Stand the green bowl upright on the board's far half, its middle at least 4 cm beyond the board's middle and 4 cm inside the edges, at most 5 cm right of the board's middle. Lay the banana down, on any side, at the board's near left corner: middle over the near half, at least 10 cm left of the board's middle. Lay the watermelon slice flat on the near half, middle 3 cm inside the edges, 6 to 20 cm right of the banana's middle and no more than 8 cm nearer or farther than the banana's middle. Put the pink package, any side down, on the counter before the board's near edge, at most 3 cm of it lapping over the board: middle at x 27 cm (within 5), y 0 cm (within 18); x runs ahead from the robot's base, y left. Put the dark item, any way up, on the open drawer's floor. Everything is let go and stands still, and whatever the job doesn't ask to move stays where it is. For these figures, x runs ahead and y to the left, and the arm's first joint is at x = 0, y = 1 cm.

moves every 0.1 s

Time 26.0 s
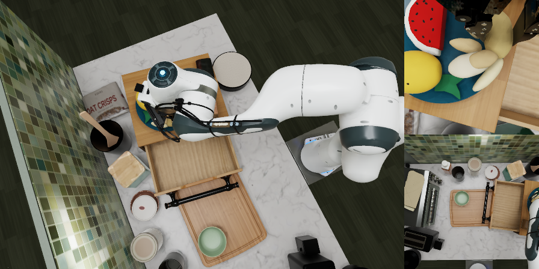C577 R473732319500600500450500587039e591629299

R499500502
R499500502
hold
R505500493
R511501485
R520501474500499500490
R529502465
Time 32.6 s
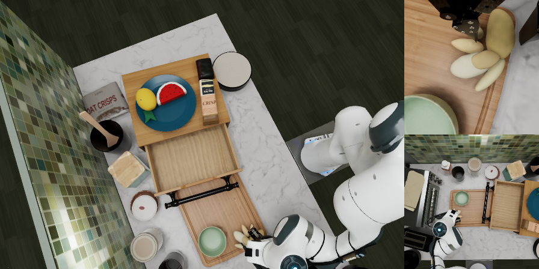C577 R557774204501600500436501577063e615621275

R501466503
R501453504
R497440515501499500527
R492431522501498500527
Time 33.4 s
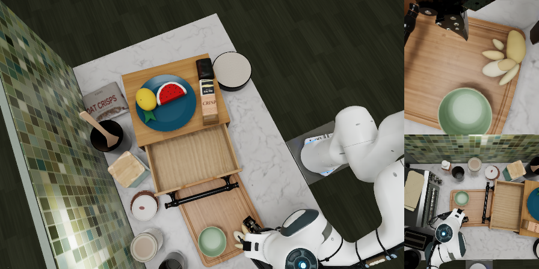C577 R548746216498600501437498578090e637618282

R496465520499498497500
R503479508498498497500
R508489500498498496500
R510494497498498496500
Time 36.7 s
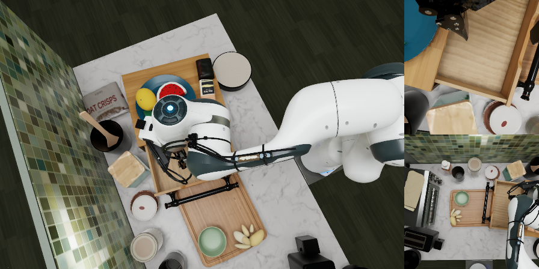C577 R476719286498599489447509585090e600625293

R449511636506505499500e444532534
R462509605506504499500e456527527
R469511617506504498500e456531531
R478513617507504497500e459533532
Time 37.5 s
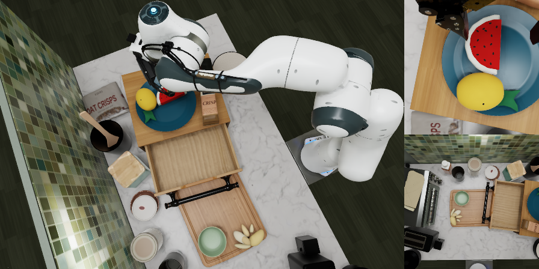C577 R466722351499600497456503590090e583637310

R491508518504500498500
R492506505503499498500
R494505503503500499500
R495506505503500499500
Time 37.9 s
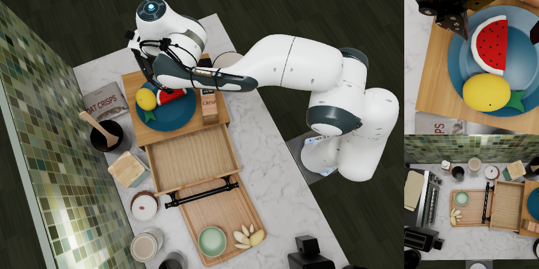C577 R465722352499600497455502589090e581639311

R496508506503500499500
R496508506503500499500
R496508506503500499500
R496508506503500499500
R496508506503500499500
R496507504
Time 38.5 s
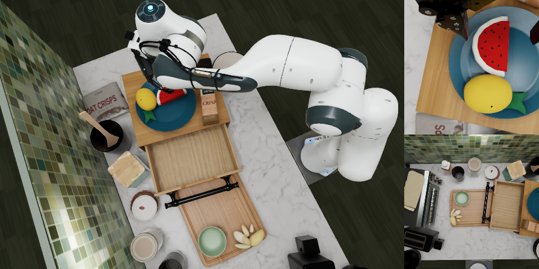C577 R465723353500600498455501589090e581639311

R496506503
R496503501
R496501501
R497499501
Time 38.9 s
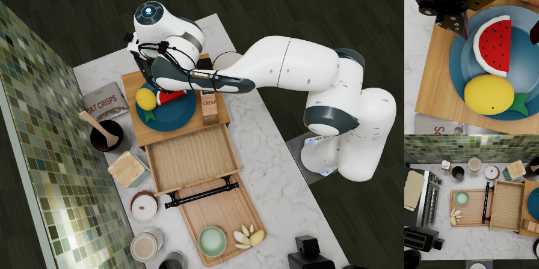C577 R465724353501600499454501589090e580640311

R497499501
R497500501
R498500501
R498500501
R498500501
R498500501
R498500501
R498500501
R498500501
R498501500
R498501500
R498501500
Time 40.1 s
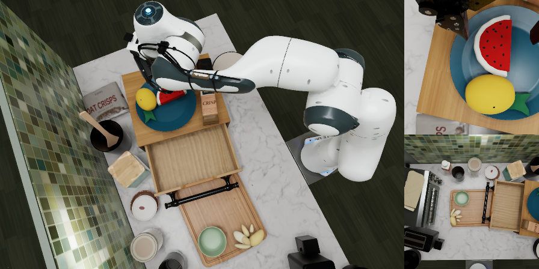C577 R464724353501600500455501589090e580640311

R498501500
hold
hold
hold
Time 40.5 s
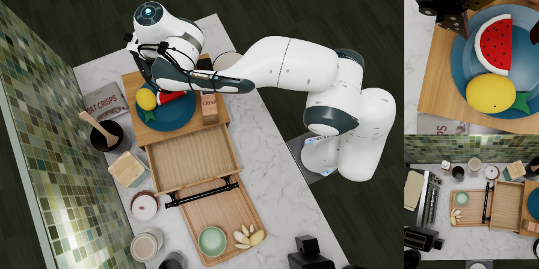C577 R464724353500600500455500589090e580640311

hold
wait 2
R501515500
R501530500500502500500
R502539500
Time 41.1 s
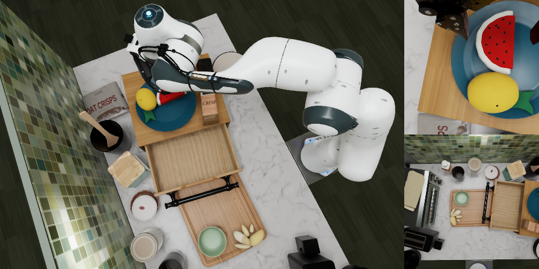C577 R463728354500600500456500590090e579641311

R503546499
R504546499
R505539499
R506531499
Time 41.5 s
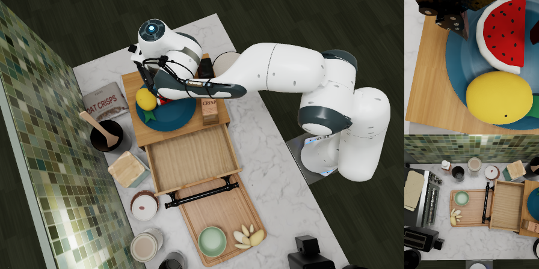C577 R463741354500600500457500590090e577643312

R506521499
R506515499
R505509499
R505507499
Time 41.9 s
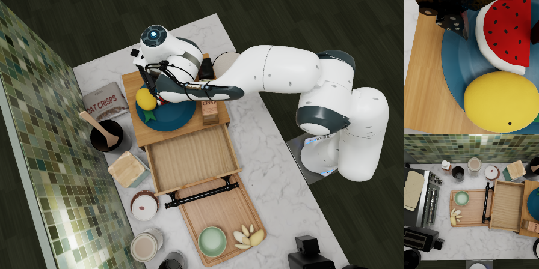C577 R463746354500600500457500590090e576643312

R505504499500501499460
R505503499500501499460
R505502499500501499460
R505501499500500499460
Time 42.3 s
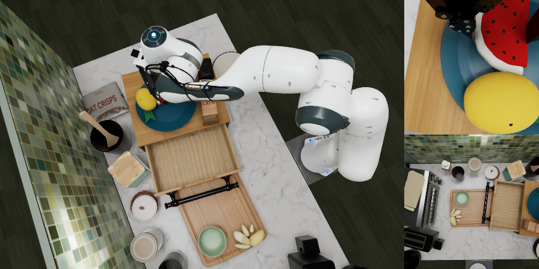C577 R463746354500600500457500590069e576643312

R505501499500500499460
R505501499500500500460
R505501499500500500460
R505501499
R505501499
R505501499
R505501499
R507495499
R510490499
R513470499
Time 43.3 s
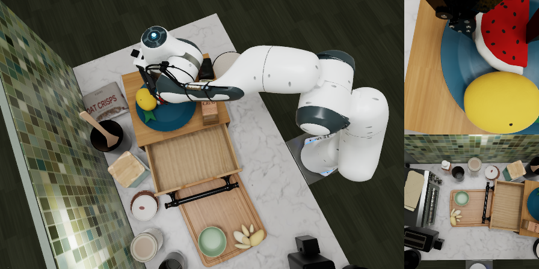C577 R463746354500600500457500590069e577643312

R517451499
R517455499
R517465499
R515481499
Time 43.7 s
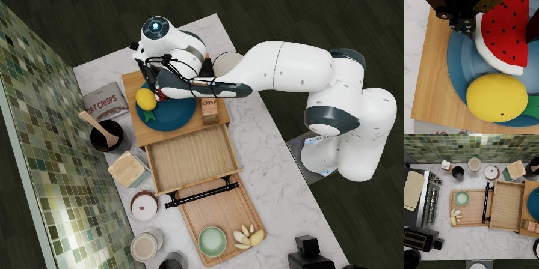C577 R464735354498600501457498590069e580639311

R513494499499500497490
R512500500499500497490
R512500500499500497490
R510498500
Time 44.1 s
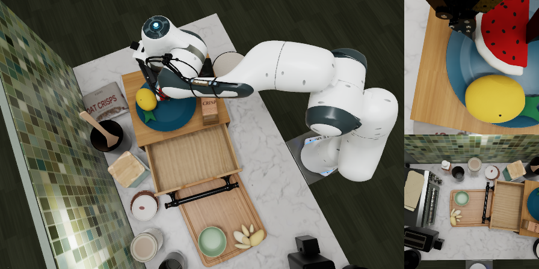C577 R465735354498600500457499590069e581639311

R510497500
R509497501
R509497501
R509497501
R509497501
R509497501
R508497501
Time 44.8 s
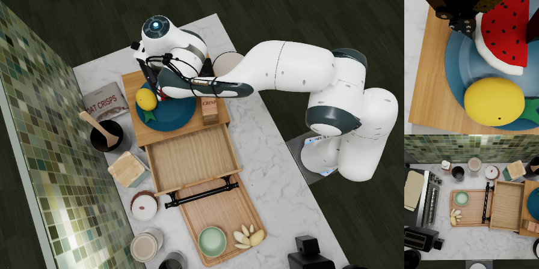C577 R466735354500600500458500591069e581639311

R506496500
R503496500
R502496499
R501496499
R501497499
R501497499
R501497499
R501497499
R501497499
R501497499
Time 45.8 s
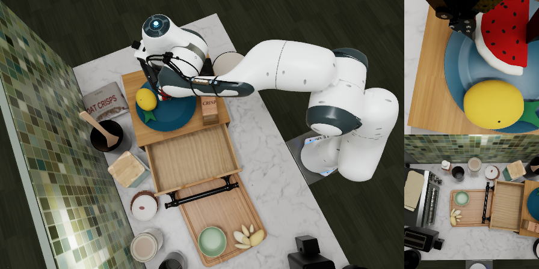C577 R467735354500600500458500591069e581639311

R501498499
hold
hold
hold
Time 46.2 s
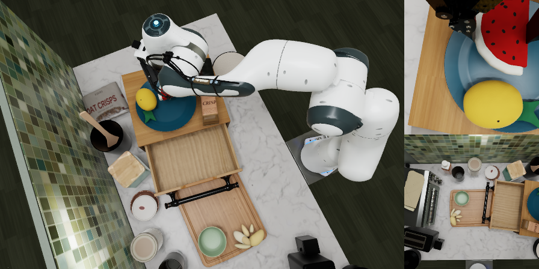C577 R467734354500600500458500591069e581638310

hold
R504501491
R509501482
R516501469500501500490
R521500459500502500490
R522499454500504501490
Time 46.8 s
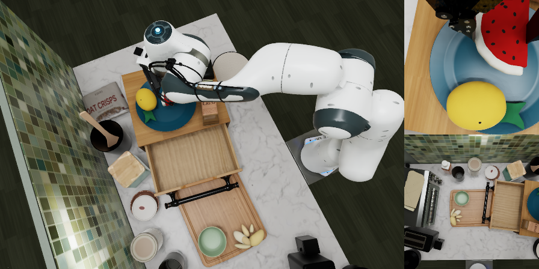C577 R471734346503600499457502590069e584635308

R523499453501504502490
R524500453501505503490
R525500455501505503490
R525501456502505503490
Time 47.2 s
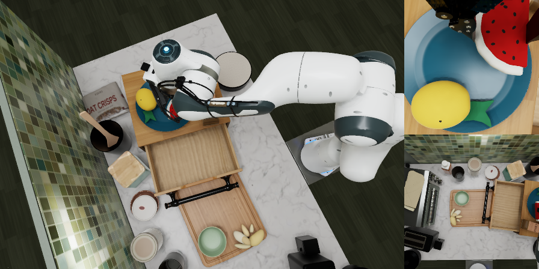C577 R478734332503600498460503591069e592629303

R525501457502504503490
R524501458502504503490
R523501457502504503490
R523500457501505503490
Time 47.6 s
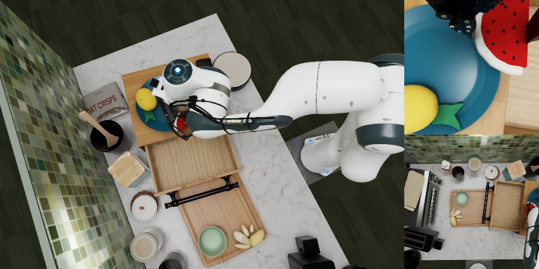C577 R485734319503600499462502592069e600625298

R522500458501505503490
R521500458501505503490
R521500457501505503490
R520500458502505503490
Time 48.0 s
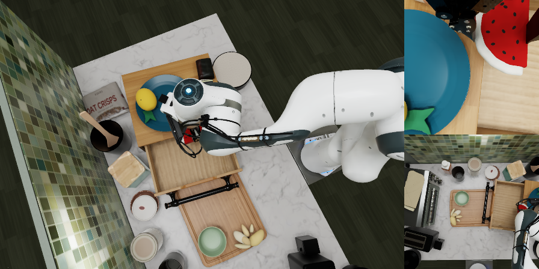C577 R492734307504600499464503593069e607622295

R520500457502505503490
R519499457501504504490
R519499458501504504490
R519499458501504504490
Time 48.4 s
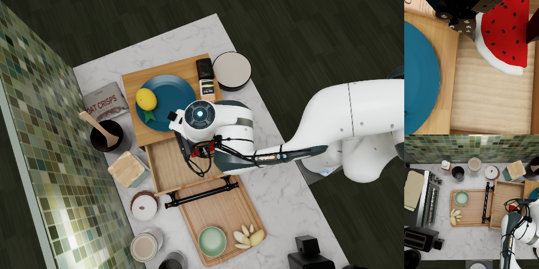C577 R499734294504600499466502594069e614620291

R519499457501505504490
R518499457500505504490
R518499456500505504490
R518499455500505504490
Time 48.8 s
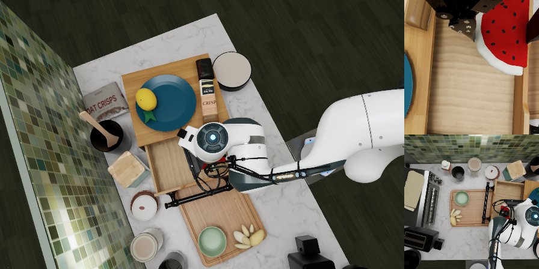C577 R506734282503600501468500595069e620619289

R517499455499505504490
R517500453499505503490
R517501452498505503490
R517502452498506503490
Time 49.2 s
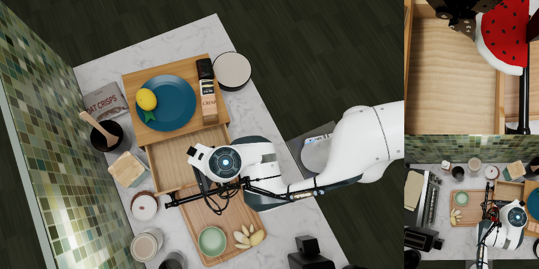C577 R513734269503600502470499595069e625618287

R517504452498506503490
R517505452498506503490
R517506452497505503490
R517510452497505503490
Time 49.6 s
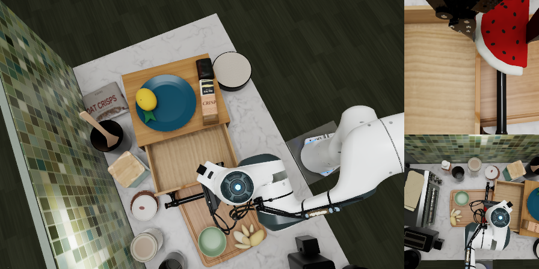C577 R520736257503600502473499596069e628618285

R516513452497505503490
R516515453497505503490
R515520455497505503490
R514524456497506503490
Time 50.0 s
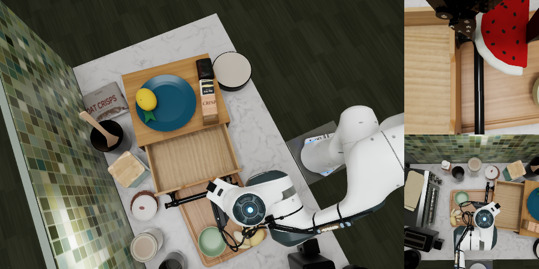C577 R526741245502600502475498597069e629618284

R513527458497506503490
R511533461497506502490
R508539463497505502490
R506542466497505501490
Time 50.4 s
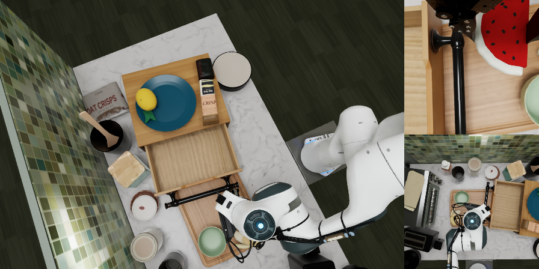C577 R532750237501600502478498598069e627618282

R502547472498504501490
R499550477498504501490
R497551480498503501490
R496547483497503501490
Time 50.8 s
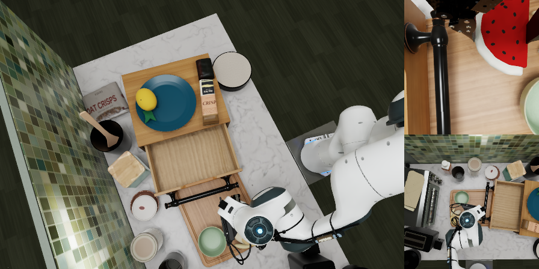C577 R534763233501600502480498598069e619620281

R495543485497503501490
R494534486497502501490
R493528488498502501490
R492520489498502502490
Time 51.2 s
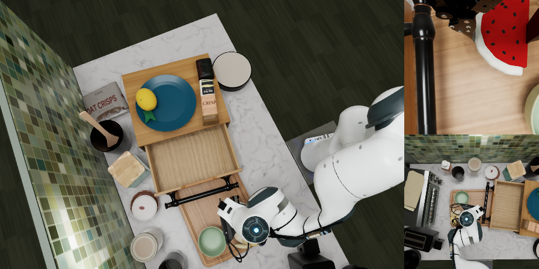C577 R535773232502600502480499598069e611621280

R491515491498503502490
R491509491497503502521
R491506491497502502521
R492503492498502502521
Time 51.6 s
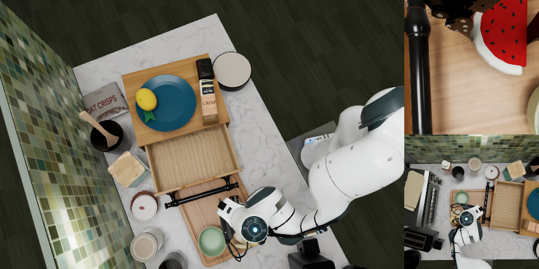C577 R534775231502600502480499598079e608622280

R492503492498502502515
R493502492498502501507
R493503492498502501500
R493503492498502501500
R493503492498502501500
R493503492498502501500
R493503492498502501500
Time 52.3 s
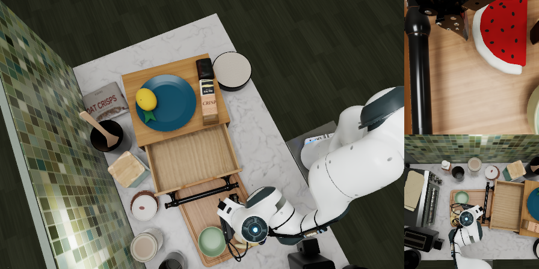C577 R534775231501600501481499598090e608622280

R493502492498502501500
R494502494
R495491495
R496480497
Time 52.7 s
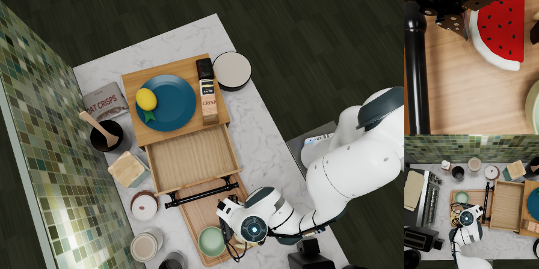C577 R533775230501600500482500598090e607622280

R497465497
R500453499
R504444501
R506439501
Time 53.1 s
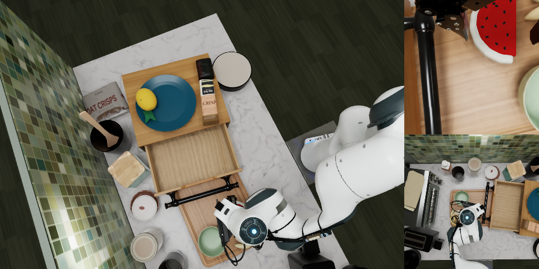C577 R530766229500600499484501599090e613621281

R508439502501501499500
R510440503500504499500
R508445511500510499493
R507449519499516499493
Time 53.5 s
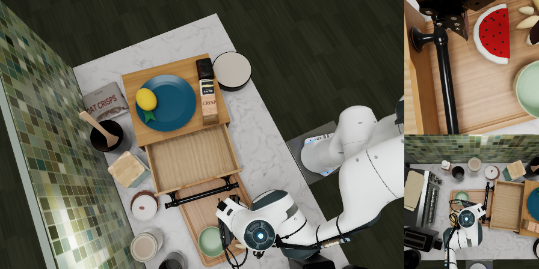C577 R530750231499600500490500599085e625619281

R504456529499521498494
R502461536499523498500
R503473527499517498500
R506483514499510498500
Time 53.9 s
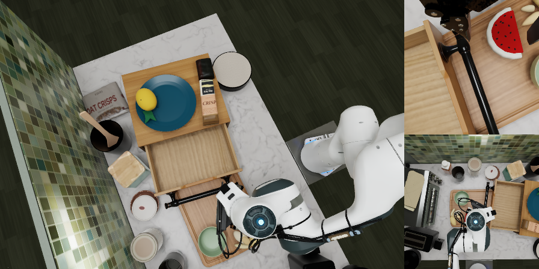C577 R528740240498600501508499600083e632618283

R509491502499505498500
R510495497499503498500
R510496496499502497500
R510496496499501497500
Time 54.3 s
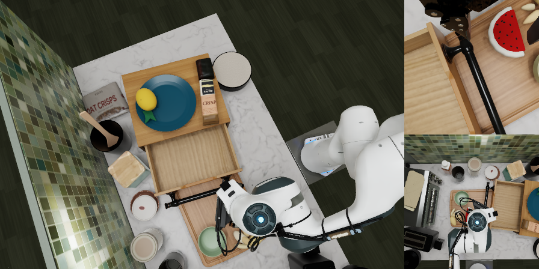C577 R528740241498600501511499599083e633618283

R510496496
R509496496
R509496495
R509496495
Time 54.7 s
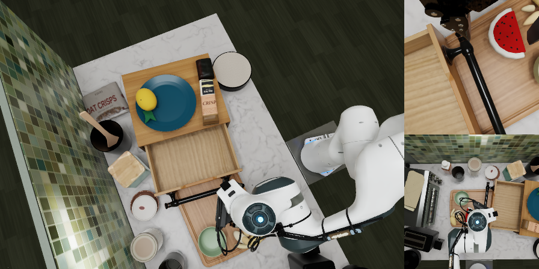C577 R528740241499600501512499599083e633618283

R507495496
R507495496
R506495496
R506496496
R506496496
R506496496
R506496496
R506496496
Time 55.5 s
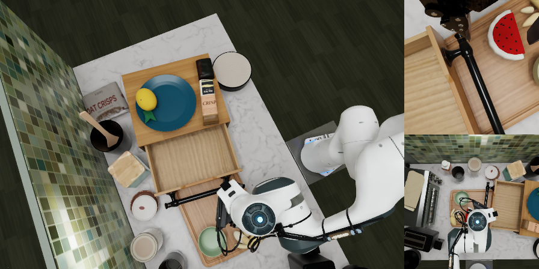C577 R529740241500600500512500599083e633618283

R505496497
R503496499
R501497501
R500499502
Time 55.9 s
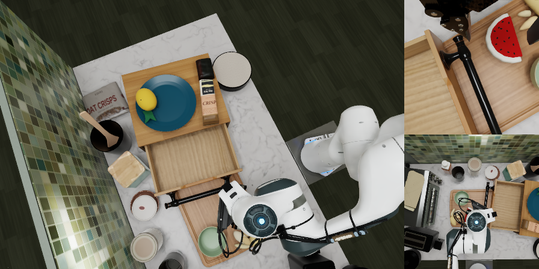C577 R530738240501600500512500599083e634618283

R499500502
R499501502
R499501502
R493500509499504500500e498500501
R478496531499515500500e490500503
R457491565498532500500e480499508
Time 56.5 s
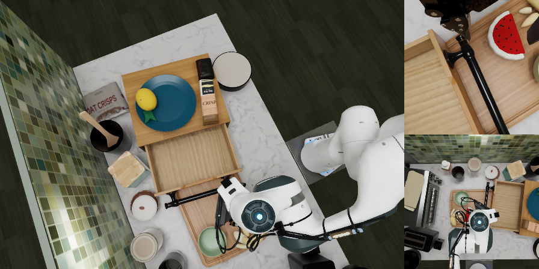C577 R528738244500600499520501598083e633618283

R439487606497549500500e468500514
R449491589498540499500e470500513
R449495616499548498500e461501518
R456498638501557497500e457503523
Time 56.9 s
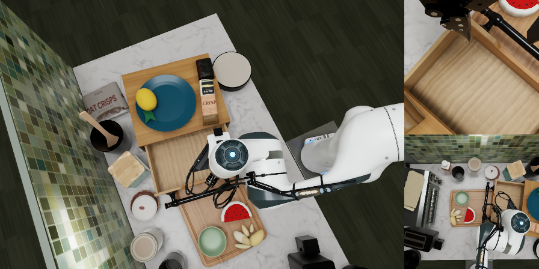C577 R513732275498600495562505578083e628618287

R468501609502545497500e464503519
R476502630502550497500e463504523
R489503635503552497500e466505525
R494504602504539497500e473505520
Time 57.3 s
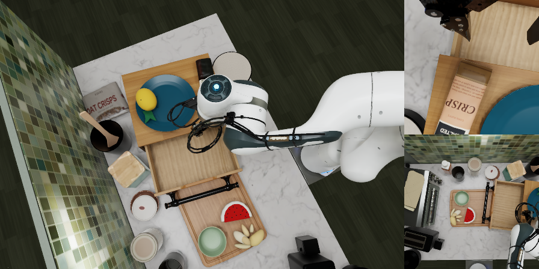C577 R507731313498600496593504538083e621618293

R501504598504535497500e475505519
R503506571504527497500e479505515
R501506545504518497500e483504510
R500506525503510497500
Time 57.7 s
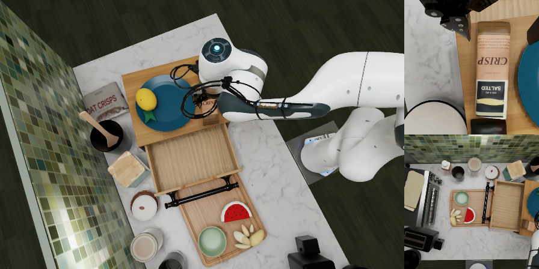C577 R508730333498600497599503513083e618619296

R498507512503504497500
R498506507503502497500
R498507507503501497500
R498507507503501498500
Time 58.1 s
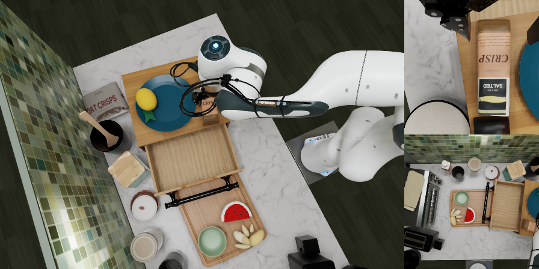C577 R508730334498600497599502511083e617619297

R498507507503501498500
R498507507503501498500
R498507507503501498500
R498507507503501498500
R498507507503501498500
R498507505503501498500
